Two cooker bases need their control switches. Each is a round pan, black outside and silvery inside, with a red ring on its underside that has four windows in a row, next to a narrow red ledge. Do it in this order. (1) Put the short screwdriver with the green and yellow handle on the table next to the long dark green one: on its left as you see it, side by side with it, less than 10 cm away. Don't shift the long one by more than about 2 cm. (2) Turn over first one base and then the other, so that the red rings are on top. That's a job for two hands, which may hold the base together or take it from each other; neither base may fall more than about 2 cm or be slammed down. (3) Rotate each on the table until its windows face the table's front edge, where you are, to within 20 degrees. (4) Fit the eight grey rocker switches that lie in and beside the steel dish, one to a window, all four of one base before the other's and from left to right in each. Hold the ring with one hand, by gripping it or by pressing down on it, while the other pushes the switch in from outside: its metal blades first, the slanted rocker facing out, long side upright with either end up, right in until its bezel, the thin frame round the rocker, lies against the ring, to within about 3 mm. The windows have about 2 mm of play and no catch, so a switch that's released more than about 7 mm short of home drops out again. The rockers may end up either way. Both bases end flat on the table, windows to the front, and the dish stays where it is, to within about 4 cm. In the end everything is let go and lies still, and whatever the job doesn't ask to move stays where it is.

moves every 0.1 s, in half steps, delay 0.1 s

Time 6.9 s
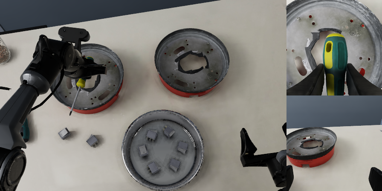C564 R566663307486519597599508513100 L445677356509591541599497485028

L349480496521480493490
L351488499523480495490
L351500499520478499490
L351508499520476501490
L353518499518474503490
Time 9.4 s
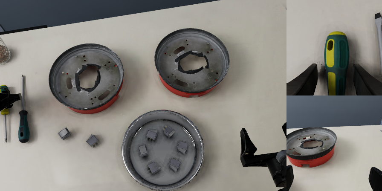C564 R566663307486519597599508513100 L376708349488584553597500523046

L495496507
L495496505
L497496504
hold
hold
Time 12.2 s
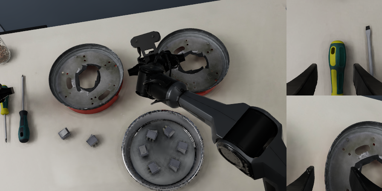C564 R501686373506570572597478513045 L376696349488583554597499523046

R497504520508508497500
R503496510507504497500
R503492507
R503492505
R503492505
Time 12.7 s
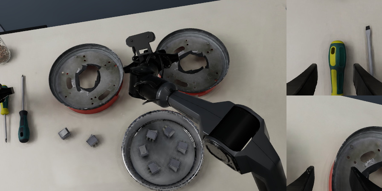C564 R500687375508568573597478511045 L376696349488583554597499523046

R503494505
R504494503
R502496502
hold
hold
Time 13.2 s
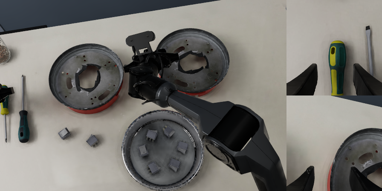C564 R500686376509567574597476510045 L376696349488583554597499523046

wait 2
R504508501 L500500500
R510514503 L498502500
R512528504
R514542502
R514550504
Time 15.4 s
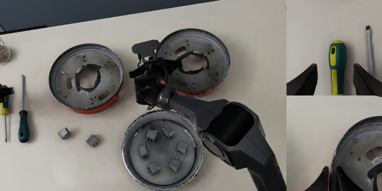C564 R503697377509566575597477509007 L375696349488583554597499523046

R500500498500498498494
R500490500 L514492498503498496500
R500478500 L529482498505498491500
R500454498502500502494 L558462490509492481500
R501430494501500504494 L583444486512486471500
R502396486506504517494 L606432479513484464500
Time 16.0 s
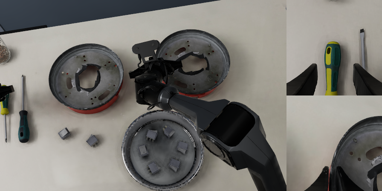C564 R503696375508568573597479508007 L380690348491581558596491527046

R501366480508504527494 L619428477514484458500
R500350474511506538494 L621426475514484456500
R494348471512506544494 L621426475515486454500
R492356469511506548494 L621428475513488451500
R493362467509506550494 L621428473513490451500
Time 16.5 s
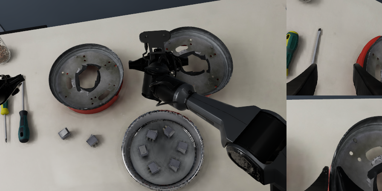C564 R503674369496567574600504501007 L402673345505573568585461536046

R493368465509506552494 L621428473511492451500
R493370465509506552494 L619428473511494451500
R493372463510506554494 L617428472509498451500
R491372462510504554494 L617428472507500451500
R491374462508504556494 L617430470505504448500
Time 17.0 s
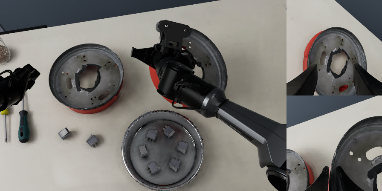C564 R504655361481562576592537492007 L424656341523561576566433534046

R490376460508502556494 L615430470503504448500
R490380458508502556494 L615430470501508448500
R490382458506502557494 L613432470501510450500
R488384458506500557494 L613430470499512449500
R486386456506500559494 L611426472499514451500
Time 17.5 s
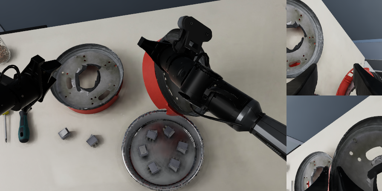C564 R504640352466555576574566485007 L445642337543547577540414530046

R486390454503500561494 L609424471495516451500
R487392452503500561494 L607422471495516451500
R487396450501500563494 L608422469493518452500
R489400450499500563494 L608424469493520452500
R486404445497500564494 L601434472494520461500
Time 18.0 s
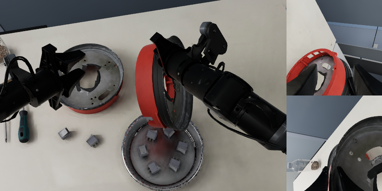C564 R504630342453547575548585477007 L465627334562532572512406531046

R484408443495500564494 L594448475492518469500
R484418443493500564494 L575470483493512479500
R484424443491500561494 L556488490494508487500
R484430455494498554494 L531500496495504493500
R487434466497498546494 L516504500
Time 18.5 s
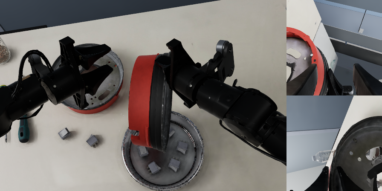C564 R504627332443542571521591464007 L479619330571524566502405533046

R489432480503498535494 L510504499
R489430490508500527494 L508504499
R490430497513500522494 L508504499
R490430497513500522494 L508504499
R490430497513498522494 L506504499
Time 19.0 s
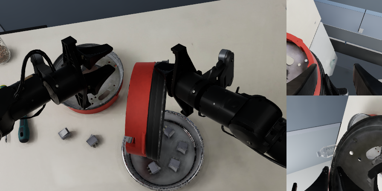C564 R503627330441541570516590460007 L479620330572524566501406533046

R490430497513498522494 L504502499
R492438499512498518494
R494454499508500513494
R496474499505500507494
R498492500
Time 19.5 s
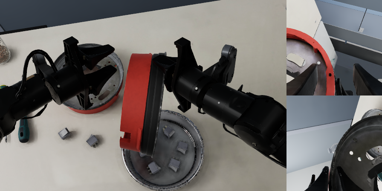C564 R502619329437531571507593465007 L480620330572524565501406533046

hold
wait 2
L510500499
L518502499
L533502499498498498500
L538502499
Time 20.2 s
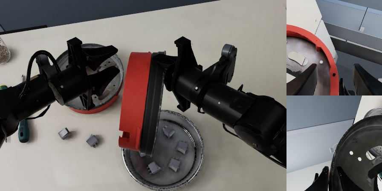C564 R502619329437531572507594465007 L483620330572524565501406534046

L528500500498494498500
L524500501498494498500
L520500501
L520500501
L518500501500498498500
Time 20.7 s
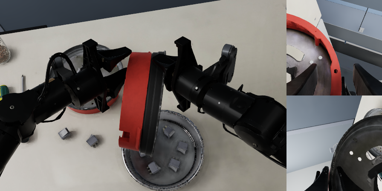C564 R502619329437531572507594465007 L489621329571524566499406535046

L514498502
L512498502
L512500500500496500500
L514500500
L510498501500498500460
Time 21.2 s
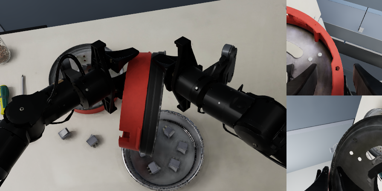C564 R502619329437531572507594465007 L493621329571524566497407536046

L504498503502498500460
L498498502502498500469
R498502498505496495494 L498500502497498495483
R498498500507496493494 L498500502491496493486
R498498500507496493494 L498500500491496493486
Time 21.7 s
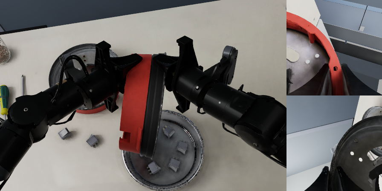C564 R502619329438532572503592462007 L493621329571523567502405531015

R498498500507496493494 L498500500491496493486
R498498500507496495494 L498500502493496493490
R498496500507496495494 L498498502493496493490
R498496500507496495494 L498498502493498493490
R498498500507498495494 L498498502495498493490
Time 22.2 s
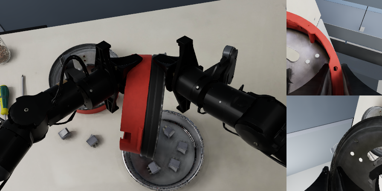C564 R502619329438532571505593462007 L493621329571524567500406533015

R498498500505498497493
hold
hold
hold
hold
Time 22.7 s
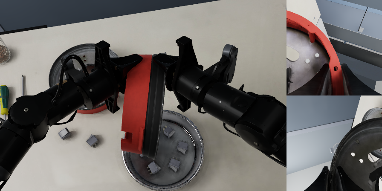C564 R502619330438532571506593464008 L493621329571523567499406534015

R498500500 L500498498
R498504500500500498493 L500498500
R498504500500500498537 L500498500
R498504500500500498537 L500498500
R504510501492504503526 L502496498505502505490
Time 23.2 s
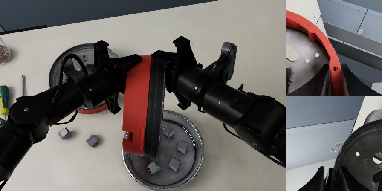C564 R501615329436526572512596475038 L493622329571524567493409541015

R510528501479508507506 L500490498515504510490
R512534502473510508500 L500488498515504510490
R514536502472510510500 L500490498513504510490
R512532502474510510500 L500490498509502505490
R524530503477512507500 L500488498506502503490
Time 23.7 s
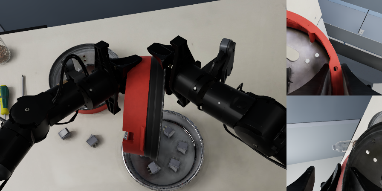C564 R500615329435526571511596474043 L493622329570525567497407537015

R538528505481512503500 L500486498
R558528506488510496500 L500486498
R572526506495510489500 L500488498
R573532511503508478500 L506484501504502499490
R573538515511506469500 L510480503510504503490
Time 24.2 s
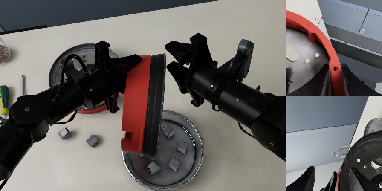C564 R512616331441529575512596473043 L493622329570524567499407536015

R570544520514504462500 L523474507519510511490
R568546522514504458500 L535476511526516518490
R568546522514504456500 L545482512531522527490
R568546522512504455500 L551488511534526531490
R572544522513504453500 L553496512534528533490
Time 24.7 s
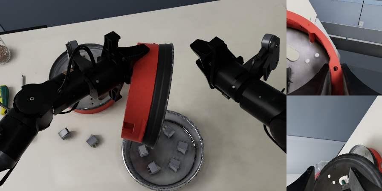C564 R526620335451532581539591488043 L499616333574522564513403519015

R572544522511504453500 L553502512534528533490
R570544520509504455500 L551508511536526533490
R568544520507504454500 L551514513536526533490
R554538516503504464500 L550518515538526534490
R541534510500502474500 L550522515537528536490
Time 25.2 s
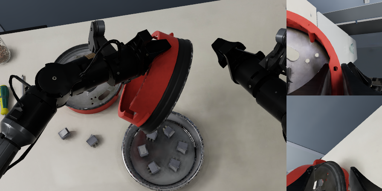C564 R539625340462536586565576497043 L510619336580526554534406494015

R524528503496502487500 L551528513537528536490
R512524500495502495500 L551534513535528535490
R504522499492502501500 L550540515535528535490
R504522499492504503500 L550546515537530536490
R502520498492504503500 L550552517537530536490
